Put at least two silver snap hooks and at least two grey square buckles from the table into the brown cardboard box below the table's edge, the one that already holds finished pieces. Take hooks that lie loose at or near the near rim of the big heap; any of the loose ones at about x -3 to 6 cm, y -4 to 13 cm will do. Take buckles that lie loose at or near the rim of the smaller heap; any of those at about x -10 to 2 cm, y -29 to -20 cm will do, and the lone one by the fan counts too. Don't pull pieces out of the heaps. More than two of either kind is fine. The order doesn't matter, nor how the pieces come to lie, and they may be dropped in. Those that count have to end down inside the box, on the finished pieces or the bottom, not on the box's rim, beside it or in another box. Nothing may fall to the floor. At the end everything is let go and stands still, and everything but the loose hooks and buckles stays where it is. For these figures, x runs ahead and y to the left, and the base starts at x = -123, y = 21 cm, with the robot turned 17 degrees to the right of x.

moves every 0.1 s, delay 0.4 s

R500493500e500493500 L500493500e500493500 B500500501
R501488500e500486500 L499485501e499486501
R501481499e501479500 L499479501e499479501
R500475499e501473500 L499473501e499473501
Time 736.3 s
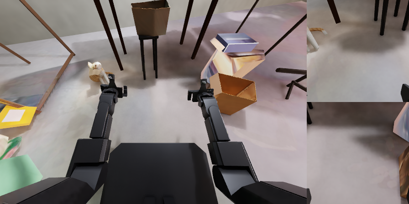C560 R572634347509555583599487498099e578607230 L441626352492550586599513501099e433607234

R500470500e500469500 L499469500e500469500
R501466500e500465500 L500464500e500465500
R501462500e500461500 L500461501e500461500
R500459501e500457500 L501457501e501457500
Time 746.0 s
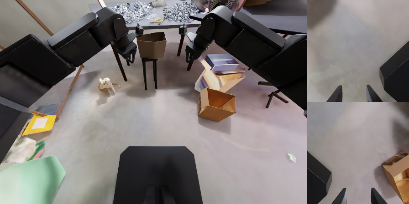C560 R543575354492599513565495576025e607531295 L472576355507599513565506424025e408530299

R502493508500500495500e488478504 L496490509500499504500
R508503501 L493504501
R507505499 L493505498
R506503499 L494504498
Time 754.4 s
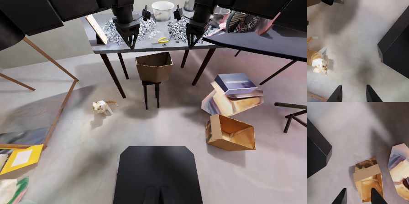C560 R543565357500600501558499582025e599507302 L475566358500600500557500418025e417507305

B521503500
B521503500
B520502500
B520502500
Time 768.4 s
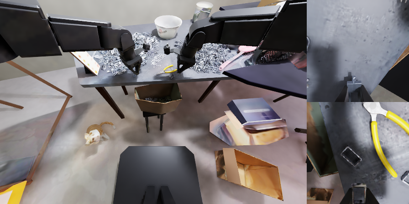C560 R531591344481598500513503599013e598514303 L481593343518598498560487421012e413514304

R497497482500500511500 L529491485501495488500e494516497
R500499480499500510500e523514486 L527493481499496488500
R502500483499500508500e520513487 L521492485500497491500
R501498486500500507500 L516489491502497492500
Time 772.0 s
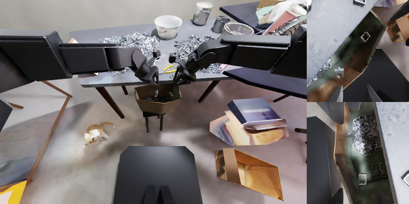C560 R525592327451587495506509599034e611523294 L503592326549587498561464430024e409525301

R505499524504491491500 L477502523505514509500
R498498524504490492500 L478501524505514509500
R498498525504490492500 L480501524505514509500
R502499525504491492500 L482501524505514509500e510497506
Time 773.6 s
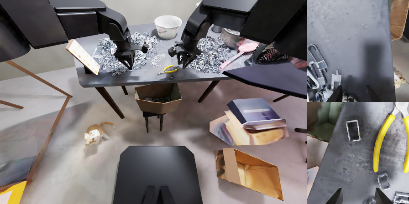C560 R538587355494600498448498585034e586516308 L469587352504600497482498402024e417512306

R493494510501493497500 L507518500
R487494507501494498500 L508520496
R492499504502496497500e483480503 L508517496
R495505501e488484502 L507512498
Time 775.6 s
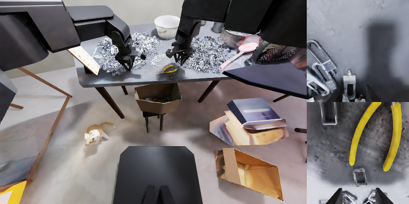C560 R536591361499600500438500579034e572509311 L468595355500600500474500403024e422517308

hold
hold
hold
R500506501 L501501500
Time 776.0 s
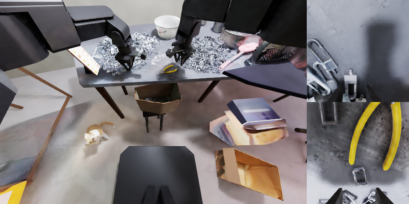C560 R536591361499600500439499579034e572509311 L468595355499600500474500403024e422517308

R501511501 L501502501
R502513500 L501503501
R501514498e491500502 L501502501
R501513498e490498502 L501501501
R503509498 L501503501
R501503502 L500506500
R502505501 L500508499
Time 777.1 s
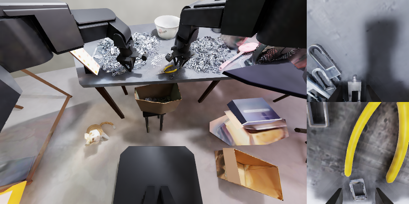C560 R536597362499600501439499579034e569510312 L468598356499600500474500403024e423519308

R499502497
R500503497
R500502497
R500501498
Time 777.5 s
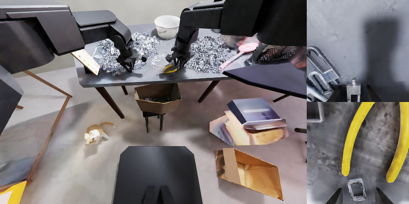C560 R536598363499600501439499579034e568509312 L468598356499600500474500403024e423520308

R499501498
R499501498
R499501498
R499501498
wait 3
R500501499500500500474 L500501499500499500484
R500501499500500500474 L500501499500499500484
R499501500500500501485 L500501498500500500491
L499501498
L499500498
R500500500500500500495 L499500499
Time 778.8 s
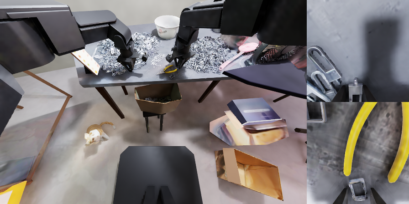C560 R537598362500600500439499579013e568509312 L468598357500600501475501403013e423520308

R503495501500500500504 L503498497499500500504
R505490502 L507496495
R506479502 L509492494
R506469503 L510488493
R499471494502500506500 L509478494
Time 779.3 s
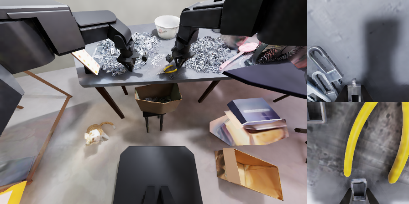C560 R536598362499600500439499579013e568509312 L469598356500600500476500403013e423520309

R492480483501501512500 L507468496
R494490474499500515500e543494489 L514471494503498493500
R494493473499500515500e540497489 L523476492503493486500
R493492470499499513500 L524484484500491483500
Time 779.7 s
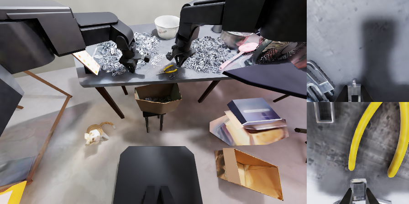C560 R534592361497600500438498579013e571507311 L472598352500600497476497403012e423519308

R492491471500499514500 L523489482500491483500
R492494470499499515500 L524492478499492483500
R495498469498499514500 L524492478499493483500
R498499471499500513500 L522493478500493484500e478521487
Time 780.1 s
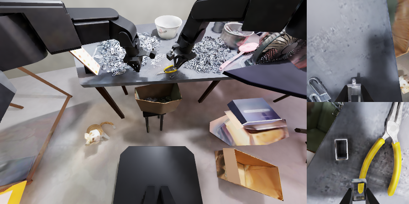C560 R530591351477597499441487579013e584506308 L482592348515599499485501401012e420518307

R500499475499500512500 L519496478500494486500e481522487
R501498479499500510500 L515497479500495488500
R503496491501500505500 L505493491501498495500
R504495493501500504500 L502491496502498496500
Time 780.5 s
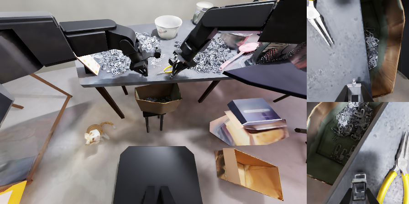C560 R525593338457590497444476579013e596511303 L495593337540592499499500400012e412526303

R503494495502501505500 L503492499502496495500
R505497493501501505500 L503495494502497495500
R506497494500501504500 L501496495502497496500
R505495497501501503500 L500494498502498496500
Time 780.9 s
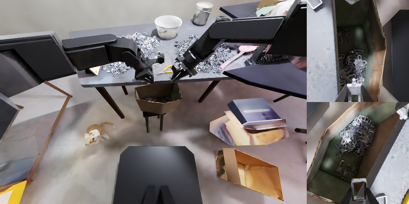C560 R524594333450586496446472579013e602515300 L501594331549587499503498400012e409533300

R504494498502501503500e512505492 L499493501502498497500
R505494498501501503500e513505492 L498494501502497498500
R505495497501501503500 L498493501502497497500
R506495499502501502500 L498494500502498497500
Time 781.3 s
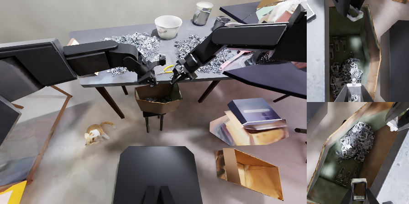C560 R523595330446584496447470580013e605517299 L504595327554584500505496400012e408536299

R506494500 L496493503502498499500
R506494502 L495492505
R506493504 L494491507503499500500
R506492504 L494491507503499500500
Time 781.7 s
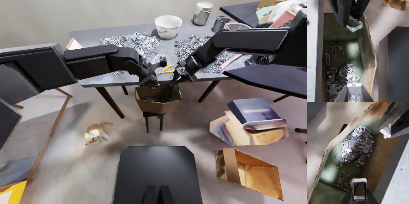C560 R523596328443582496448469580013e607519298 L505596325557582500507495400012e408538299

R505494503 L494491508503498500500
R502495502 L494491508
R501497501 L495493506
R500497501 L497495504
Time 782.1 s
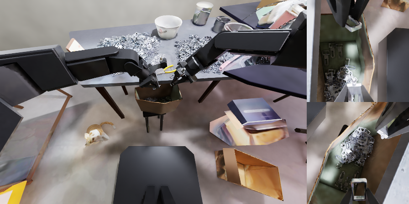C560 R524595328443582496449468580013e608519297 L506596325557582500507495400012e407538298

R501497502 L499495503
R501497502 L499496503
R501498502 L500496502
R500498501 L499497502
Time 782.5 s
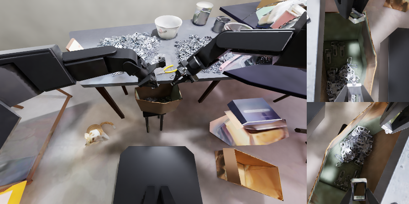C560 R525595328443582497449467580013e608519297 L504595326557582502508497400012e406538298

L500498501
hold
hold
hold
R500498500500500500517 L500498500500501500518
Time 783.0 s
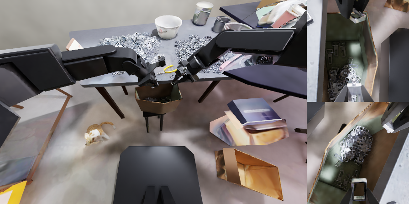C560 R525594329443582497449467580013e608519296 L504595326557582503509497400012e406537298

R500497500500500500517 L500497500500500500518
R504483501500500500512 L496483501500500500513
R508469500 L492469499
R512460503 L488459500
R514462502 L487460499
R508479499 L492479497
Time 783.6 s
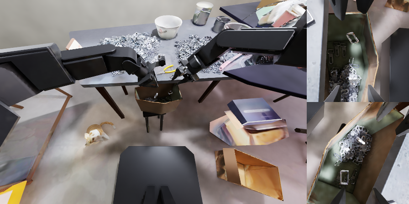C560 R525593328443582496449468580029e609516296 L503593327556583503509497400029e405535297

R502493499 L498493497
R498501496 L502502496
R498502496 L502502496
R498503496 L502502496
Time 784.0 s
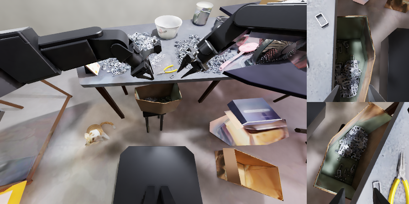C560 R530579330443582498450466580029e613510293 L498579328557582505509499400029e401529296

R498503496 L501502496
R498501497 L502502496
R499501497 L502501497
R499502498 L501500498
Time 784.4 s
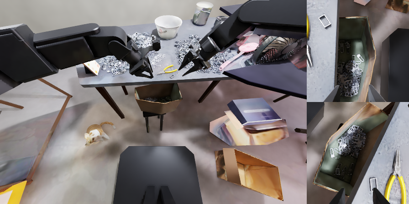C560 R530579330443582498450466580029e613509292 L499579328557582504509499400029e401528295

R499501499 L501499498
hold
hold
hold
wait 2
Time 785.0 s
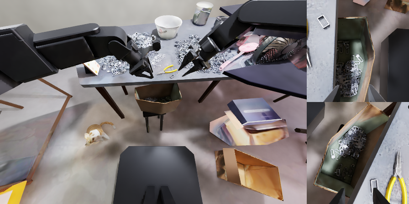C560 R530579329442582498449467580029e613509292 L499579327557582504509499400029e401528295

hold
hold
hold
hold
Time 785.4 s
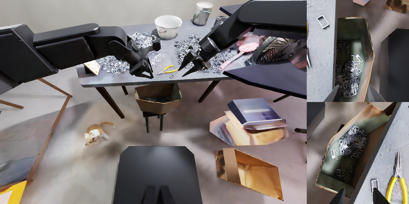C560 R530579329442582498449467580029e613509292 L499579327557582504509499400029e401528295

hold
hold
hold
hold
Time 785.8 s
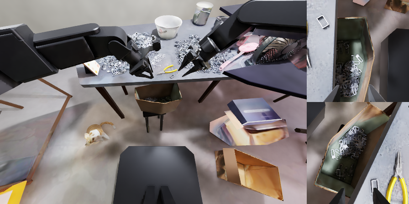C560 R530579329442582498449467580029e613509292 L499579327557582504509499400029e401528295

hold
hold
hold
hold
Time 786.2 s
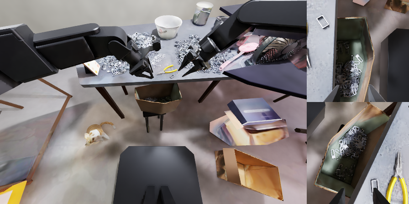C560 R530579329442582498449467580029e613509292 L499579327557582504509499400029e401528295

done
